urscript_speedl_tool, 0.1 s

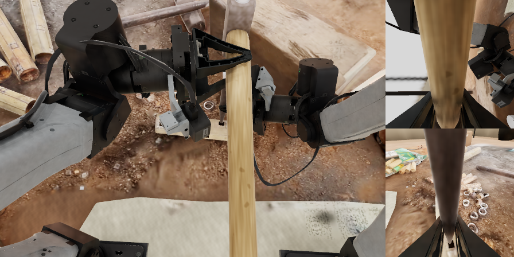R 64 518 307, -92 28 28, 29 1 96, 19. L 57 302 242, 100 1 8, -1 100 0, 34. Camera 666, -2 90 43, 100 2 0

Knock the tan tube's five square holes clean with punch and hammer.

speedl(in_tool([-0.026, 0.001, -0.006, 0.00, 0.00, 0.00]), a=5) # right
rq_move(255) # right
speedl(in_tool([0.000, 0.000, 0.000, 0.00, 0.00, 0.00]), a=5) # left
rq_move(255) # left
